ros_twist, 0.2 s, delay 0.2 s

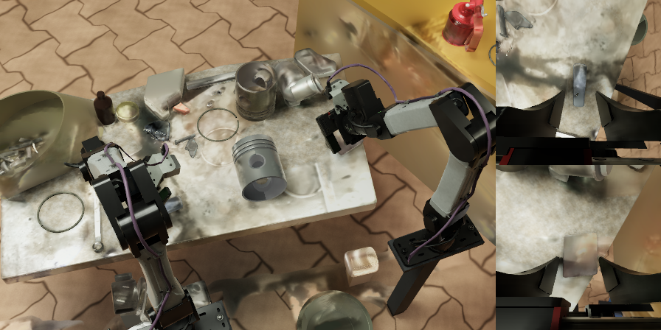R 353 -234 22, 65 8 -76, 23 -97 9, 87. L 308 277 48, 7 -64 -77, -99 -13 2, 66. Camera -417 322 1273, 51 -20 -84, -35 -94 1

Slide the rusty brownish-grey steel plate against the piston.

right_twist: {linear: {x: 0.004, y: -0.022, z: -0.001}, angular: {x: 0.06, y: 0.01, z: 0.00}}
right_gripper: {position: 0.087}
left_twist: {linear: {x: 0.001, y: 0.013, z: -0.039}, angular: {x: 0.00, y: -0.01, z: -0.08}}
left_gripper: {position: 0.057}
